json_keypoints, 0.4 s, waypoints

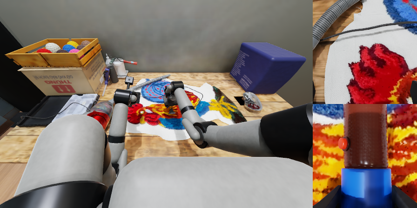R 606 -36 64, 34 5 -94, 18 -98 1, 44. L 564 230 189, 76 13 -64, 0 -98 -19, 89. Base. Camera 66 59 627, 70 0 -71, 0 -100 0
{"right": {"points": [565.2, -42.9, 176.7, 600.5, -5.2, 63.8, 612.1, -67.8, 64.4]}, "left": {"points": [473.1, 214.8, 265.8, 564.0, 176.3, 178.4, 564.1, 283.5, 199.5]}, "base": [0.0, 0.0, 0.000]}

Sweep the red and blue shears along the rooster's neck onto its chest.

{"right": {"points": [530.2, -67.6, 186.8, 571.7, -51.9, 74.9, 575.3, -71.6, 75.3]}, "left": {"points": [473.0, 212.9, 265.2, 564.7, 176.4, 177.8, 563.4, 283.3, 200.1]}, "base": [-0.1, 0.0, 0.000]}
